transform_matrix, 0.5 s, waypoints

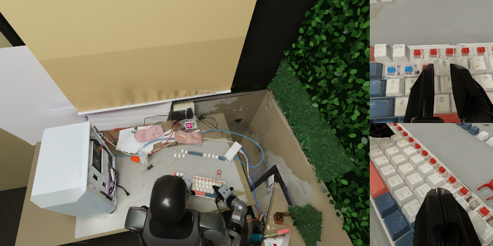R 207 -187 39, 62 66 -42, 74 -67 3, 0. L 231 -48 38, 75 -16 -64, -20 -98 2, 17. Camera -83 -43 1145, 52 3 -85, 7 -100 1
right matrix: 0.263 0.741 0.618 0.207 0.334 -0.671 0.662 -0.187 0.905 0.032 -0.424 0.039; gripper: 0.000
left matrix: 0.635 -0.197 0.747 0.231 -0.111 -0.980 -0.164 -0.048 0.764 0.021 -0.644 0.038; gripper: 0.017

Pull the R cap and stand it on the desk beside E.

right matrix: 0.297 0.736 0.609 0.203 0.332 -0.677 0.657 -0.188 0.895 0.007 -0.445 0.032
left matrix: 0.638 -0.199 0.744 0.229 -0.126 -0.980 -0.154 -0.047 0.759 0.004 -0.651 0.034; gripper: 0.000
